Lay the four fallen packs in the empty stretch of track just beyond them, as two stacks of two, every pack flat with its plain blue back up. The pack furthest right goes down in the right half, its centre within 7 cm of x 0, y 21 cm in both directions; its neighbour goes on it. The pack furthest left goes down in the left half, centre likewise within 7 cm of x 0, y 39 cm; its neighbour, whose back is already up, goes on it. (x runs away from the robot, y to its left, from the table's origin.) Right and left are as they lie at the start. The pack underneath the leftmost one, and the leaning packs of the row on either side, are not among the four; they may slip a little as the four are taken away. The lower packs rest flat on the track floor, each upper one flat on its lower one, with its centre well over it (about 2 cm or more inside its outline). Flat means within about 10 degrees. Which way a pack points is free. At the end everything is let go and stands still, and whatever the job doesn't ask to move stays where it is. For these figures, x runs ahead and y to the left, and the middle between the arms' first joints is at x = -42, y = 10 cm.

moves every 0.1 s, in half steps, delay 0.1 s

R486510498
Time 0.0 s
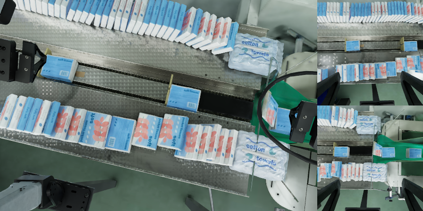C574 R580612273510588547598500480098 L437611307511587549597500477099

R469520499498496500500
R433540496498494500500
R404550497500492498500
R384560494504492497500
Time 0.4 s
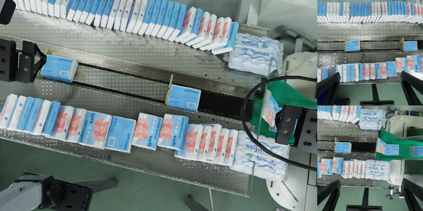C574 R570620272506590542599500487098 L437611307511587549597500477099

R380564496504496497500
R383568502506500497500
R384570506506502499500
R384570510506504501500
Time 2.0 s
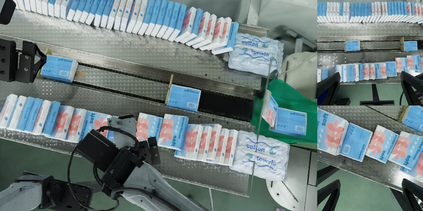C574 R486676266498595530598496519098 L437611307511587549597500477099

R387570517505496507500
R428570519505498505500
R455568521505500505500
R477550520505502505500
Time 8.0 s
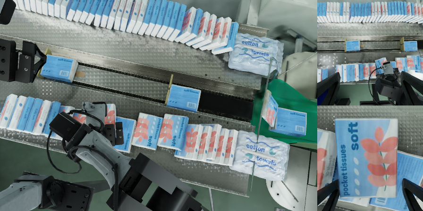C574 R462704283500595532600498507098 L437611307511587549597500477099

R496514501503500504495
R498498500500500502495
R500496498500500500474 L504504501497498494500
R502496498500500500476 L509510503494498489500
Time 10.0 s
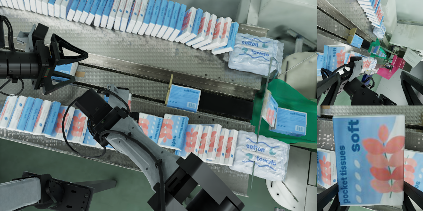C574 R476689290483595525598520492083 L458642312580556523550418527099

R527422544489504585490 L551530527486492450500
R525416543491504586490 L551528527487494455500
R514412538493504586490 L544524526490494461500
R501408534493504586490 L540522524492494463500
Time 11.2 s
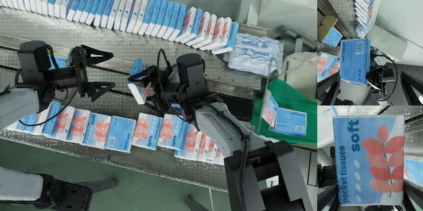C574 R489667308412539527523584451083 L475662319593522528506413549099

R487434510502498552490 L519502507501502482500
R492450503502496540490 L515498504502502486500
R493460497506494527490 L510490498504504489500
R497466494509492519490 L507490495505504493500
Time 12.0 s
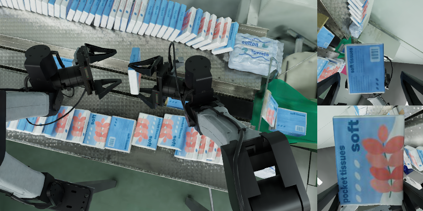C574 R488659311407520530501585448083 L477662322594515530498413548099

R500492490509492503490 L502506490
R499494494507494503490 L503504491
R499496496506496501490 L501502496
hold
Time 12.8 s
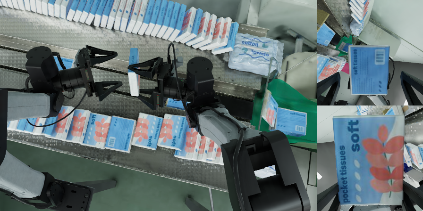C574 R488658310405516527501587451083 L478663320595514528499413549099

L518500497502502500500
L536502495502504500500
L546502497504502499500
L550494508506498499500
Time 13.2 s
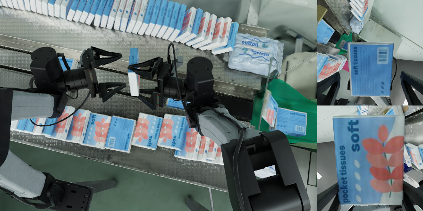C574 R488658310405516527501588452083 L482663318596513524500413549099

L545486519508494499500
L532484525508492499500
L520484527508490499500
L509486529506490501472
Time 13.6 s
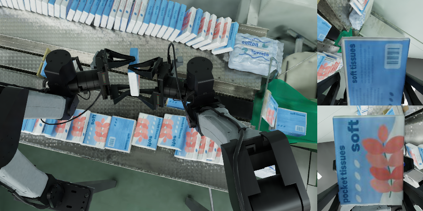C574 R488658310405516527501588452083 L490663317597512521501412548099

L502488526506490501472
L499490522504492501484
L499490520504492501488
L499490520504492501488
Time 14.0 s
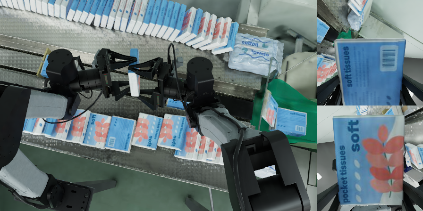C574 R488658310405517527501587451083 L491662318597512522500412547084

L499490520504492501488
R500498502500502500516 L499490520504494501490
R498498502500502500516 L499492518504494499490
R498498500500500500512 L498492514504494499490
hold
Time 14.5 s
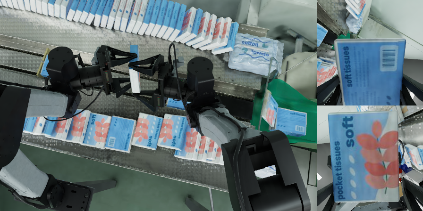C574 R488658310405517528501587451097 L491662320596512525500411546084

L499498496
L499498494
R506498497 L492504489498502500490
R512498498 L487512482496502501490
R534500495500498498500 L476514486496502503490
R556502493501498496500 L466514489499504504490
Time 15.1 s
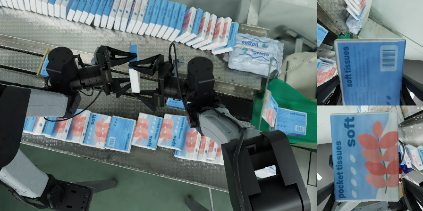C574 R489659311406517528501587451097 L490662320596513526499412547084

R579504488502498490500 L465512493504508512490
R590500478506496485500 L470514492504512516490
R591496472509492480500 L479512493507516521490
R590498466511490478500 L481516497510518523490
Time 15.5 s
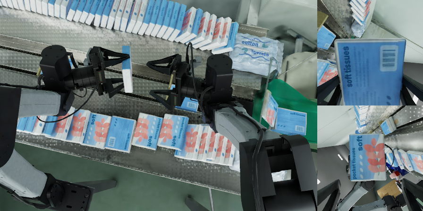C574 R502661312408522531504587451097 L485665322595518527504411546083

R586504465509488478500 L479524493508520527490
R584502467509488478500 L476530491507520529490
R580498467509488480500 L472534490507520533490
R576494466509488482500 L470538490508520537490
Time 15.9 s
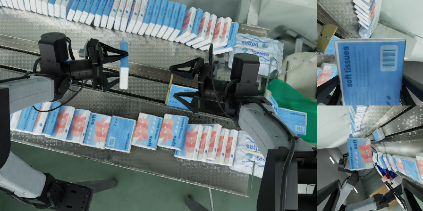C574 R518664310411533532515587454097 L482667325593530523519410539083

R558490467508488487500 L463550494509522545490
R538488470507488491500 L457560497508524551490
R514486474503490495500 L449574496507526560490
R503486481502492500500 L444582492506526564490
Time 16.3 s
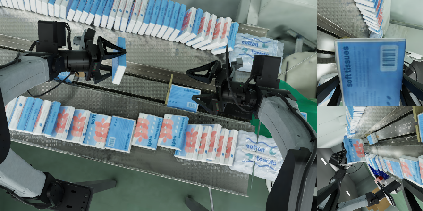C574 R529665307413539531524587458097 L476671331584550520545414525083

R498484488502494502500 L442582491508528568490
R497482492 L439580495508528568490
R497480496 L437576500511528569490
R498480498 L438574502511530569490
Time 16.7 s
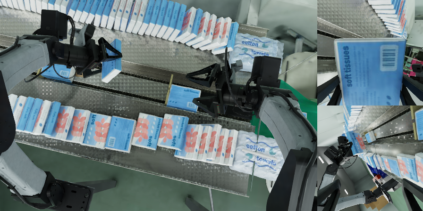C574 R528665306413540529526587458097 L469679334569570518569429513083

R498480498 L440572503511530569490
R498482498 L440572507511530569490
R498486498 L440570507511528569490
R500488500 L437568510511528569490
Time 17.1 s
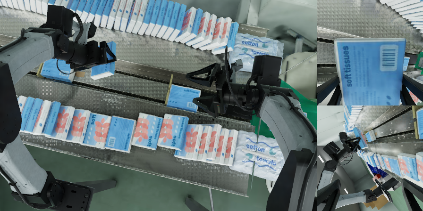C574 R528664305413539529525587458097 L459689339541589520591459496083

R500494500 L437566514512526567490
L441566521514526565490
L452568518512522553490
L461574510508518541490
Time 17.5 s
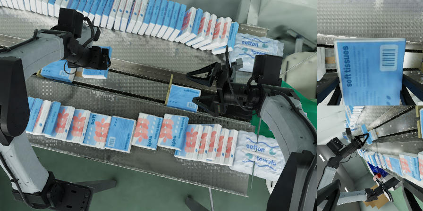C574 R528663305412538529525588459097 L452697342518595524598485484083

L472566500502512526490
L480560487497508517490
L489544481493506509490
L493530481493504505490
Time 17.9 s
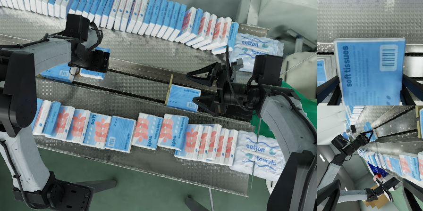C574 R528663305412538529525588459097 L449704345508595529598499479083

L495524479490504504490
L496524474488504504490
L496526472488504504490
L496526472488504504490
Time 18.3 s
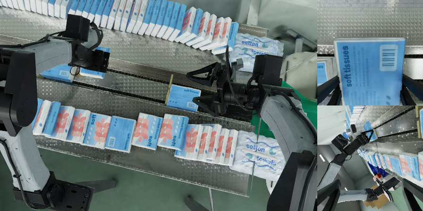C574 R528663305412538529525588459097 L449704346507595530598500479083

L496524472488504504490
L499516478490502502490
L500508486492502501490
L501502492
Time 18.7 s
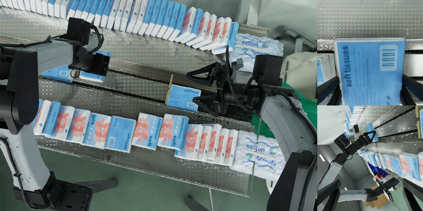C574 R528663306412538529525588459097 L448707343506596526597500478083

L501500496
hold
L500498502
L501496504
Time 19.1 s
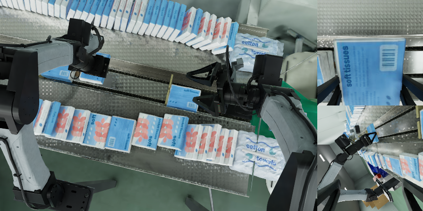C574 R528663306412538529525588459097 L448707342506597524597500477083

L501496506
L501496506
L501496506
L501496506
L501496506
L501496506
L501498504
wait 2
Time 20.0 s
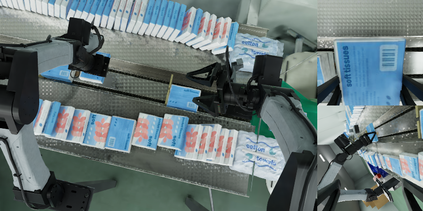C574 R528663305412538529525588459097 L448707343506597525597500477083

hold
L499506492498500500490
L496510484494498501490
L495524483494498499490
L493536481492498499490
L495554481494498499490
L496564484
L496568488
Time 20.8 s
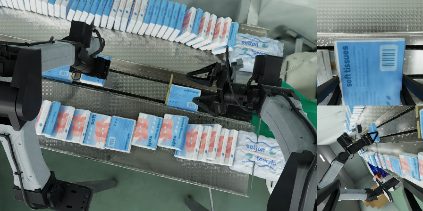C574 R528663305412538529525588459097 L448713341505597522597500477083

L497568492
L498556498
L498546500
L498530502
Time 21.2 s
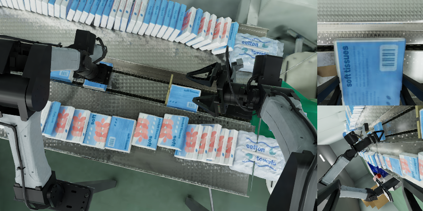C574 R528663305412538529525588459097 L448722340505598520597500477083

L499520504
L498512502504500497516
L498508502502500498516
L498506498502500498512
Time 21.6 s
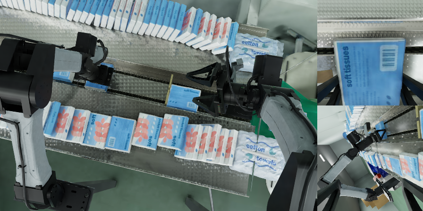C574 R528663305412538529525588459097 L448725341505597522597500477097

L499506496
L497506496
L497506494
L498496490
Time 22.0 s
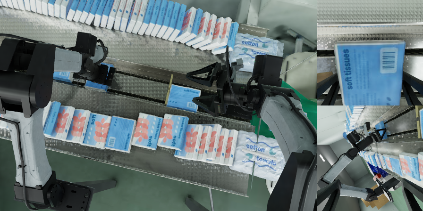C574 R528663305412538529525588459097 L448724342506597523597500477098

L500488486496500501500
L500460486
L501430492
L503398495
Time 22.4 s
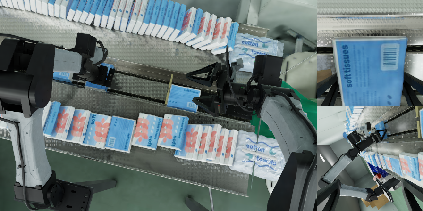C574 R528663305412538529525588459097 L448725340506598521597499477098

L505376503
L525380490500500498500
L544394473495502495500
L581418449490502489500
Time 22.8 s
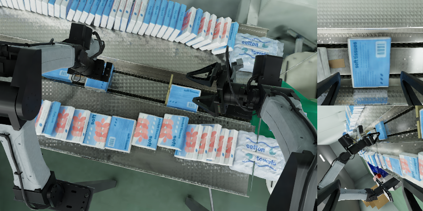C574 R528663305412538529525588459097 L448710340506598521597499477098

L615430432485502484500
L637440416483500480500
L641448405481498479500
L639452402478496477500
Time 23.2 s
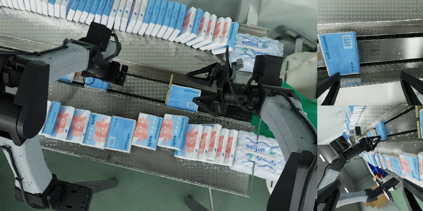C574 R528663305412538529525588459097 L466703331513598515596492472098

L637450402478494477500
L635448404478492477500
L638446408480492477500
L637446416482492476500
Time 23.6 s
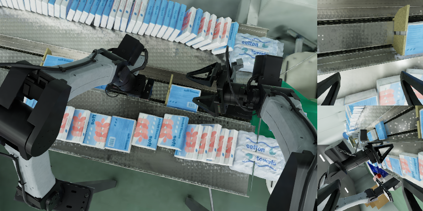C574 R528663305412538529525588459097 L492700314524597503593478471098

L636446424484492476500
L615464444486490478500
L595484459489490483500
L561502478492490489500
